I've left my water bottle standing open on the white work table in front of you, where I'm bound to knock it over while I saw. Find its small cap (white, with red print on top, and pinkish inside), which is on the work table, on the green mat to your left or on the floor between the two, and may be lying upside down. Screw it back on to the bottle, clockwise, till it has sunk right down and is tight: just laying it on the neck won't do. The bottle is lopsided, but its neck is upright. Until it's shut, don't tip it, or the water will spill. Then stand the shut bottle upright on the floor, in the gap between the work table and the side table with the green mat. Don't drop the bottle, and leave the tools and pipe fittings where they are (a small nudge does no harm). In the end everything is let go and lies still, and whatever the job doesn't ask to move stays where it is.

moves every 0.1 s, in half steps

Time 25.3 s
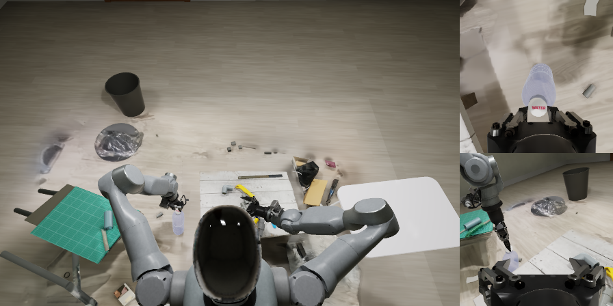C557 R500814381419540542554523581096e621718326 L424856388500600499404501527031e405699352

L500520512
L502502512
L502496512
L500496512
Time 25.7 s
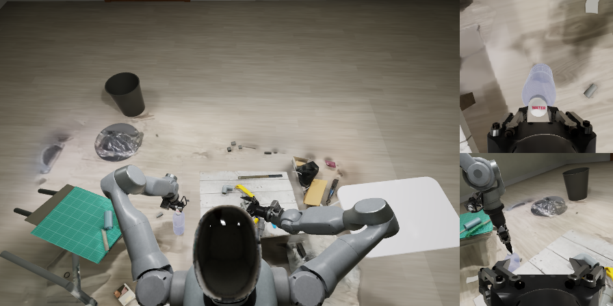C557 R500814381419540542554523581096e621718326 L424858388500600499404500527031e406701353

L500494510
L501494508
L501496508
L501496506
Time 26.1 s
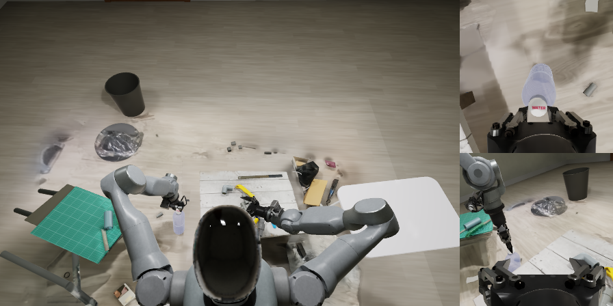C557 R500814381419540542554523581096e621718326 L424858389500600500404500527031e406701353

L499498504
hold
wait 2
L500502502
L500506500
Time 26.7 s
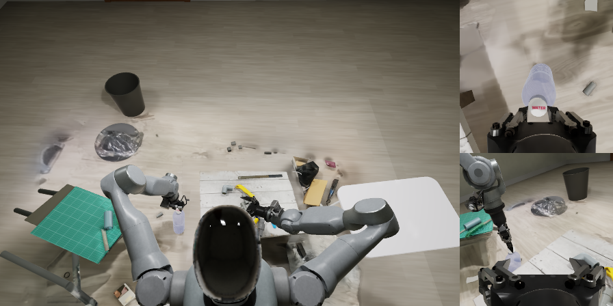C557 R500814381419540542554523581096e621718326 L424858390500600501404500527031e406701353

L500510498
L501512496
L501512496
L499514494
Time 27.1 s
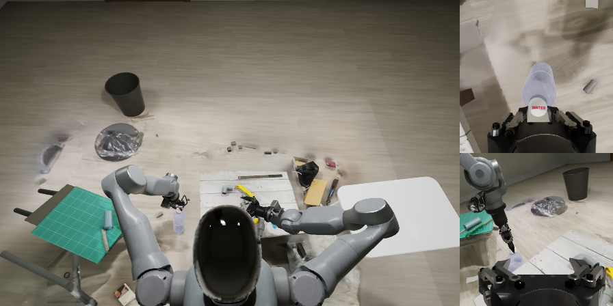C557 R500814381419540542554523581096e621718326 L424858390500600501404500527031e406702353

L500500500
L500500500500500500490
L500500498
hold
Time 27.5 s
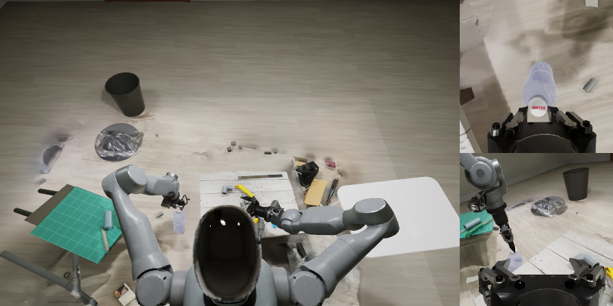C557 R500814381419540542554523581096e621718326 L424858391500600501404500527031e406702353

L499502496
hold
L498502498500500500533
L498502498500500500533
L499502496500500500528
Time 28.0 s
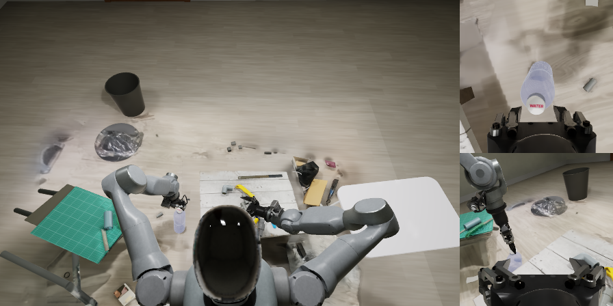C557 R500814381419540542554523581096e621718326 L424858391500600502404500527057e406702353

L499502496498500500510
hold
hold
hold
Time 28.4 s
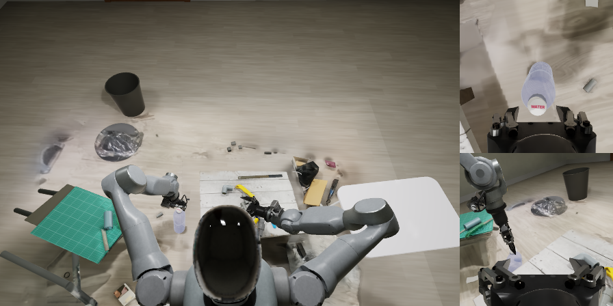C557 R500814381419540542554523581096e621718326 L424858391501600501404500527062e406701353

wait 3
L502468500
L502436500
L501416506
L500420500
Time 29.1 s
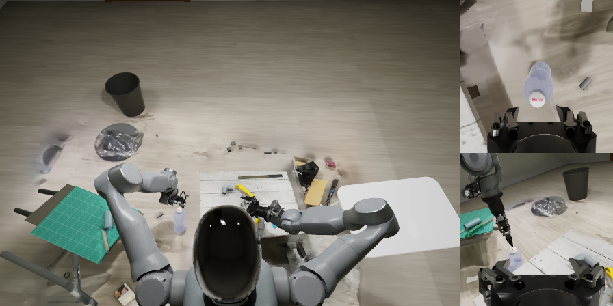C557 R500814381419540542554523581096e621718326 L424848391501600501404500527062e405694350

L501438496
L500452498
L498476498e511474494
L500492500e512486500
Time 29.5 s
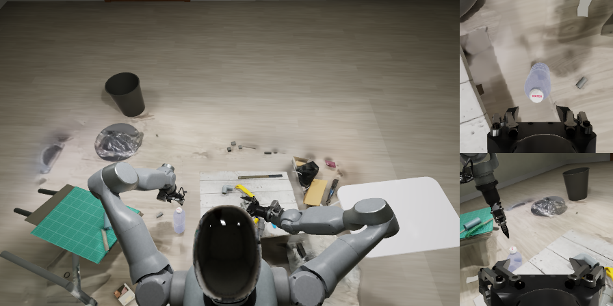C557 R500814381419540542554523581096e621718326 L424838391501600501404500527062e404686346

hold
hold
hold
hold
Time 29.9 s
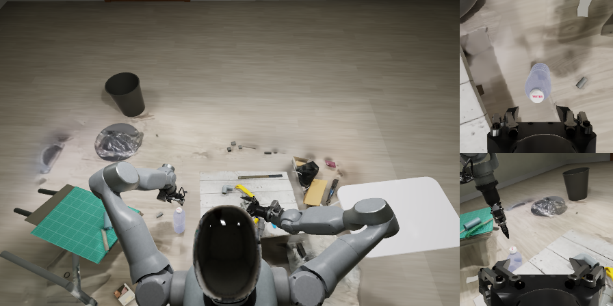C557 R500814381419540542554523581096e621718326 L424838391501600501404500527062e405686347

hold
hold
hold
hold
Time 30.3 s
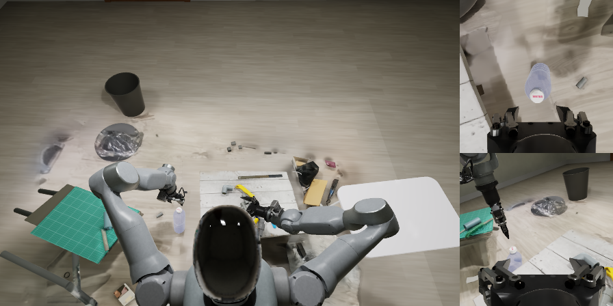C557 R500814381419540542554523581096e621718326 L424838391501600501404500527062e405686347

hold
hold
hold
hold
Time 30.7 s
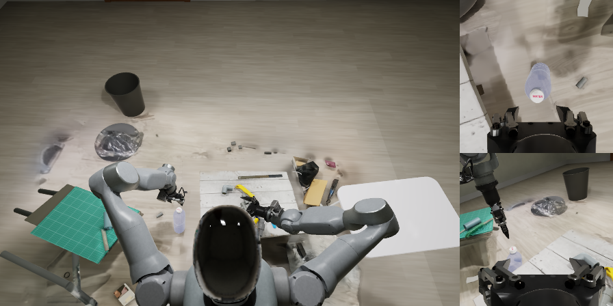C557 R500814381419540542554523581096e621718326 L424838391501600501404500527062e405686347

done
